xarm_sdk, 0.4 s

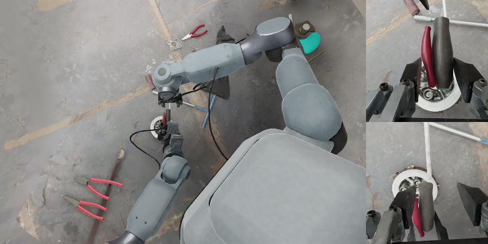R 374 -129 150, -7 7 -100, -75 -66 1, 52. L 346 -65 125, 56 -41 -72, -75 -61 -24, 36. Camera 156 46 1332, 11 -13 -98, -76 -65 0
right.set_servo_cartesian([373.6, -128.9, 149.7, 179.4, 5.5, -48.9])
right.set_gripper_position(432)
left.set_servo_cartesian([345.8, -64.5, 124.9, -161.1, -40.9, -63.6])
left.set_gripper_position(304)

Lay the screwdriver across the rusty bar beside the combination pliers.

right.set_servo_cartesian([403.8, -178.0, 149.1, 178.2, 4.1, -34.6])
right.set_gripper_position(366)
left.set_servo_cartesian([351.6, -27.4, 122.9, -164.1, -41.1, -52.1])
left.set_gripper_position(0)
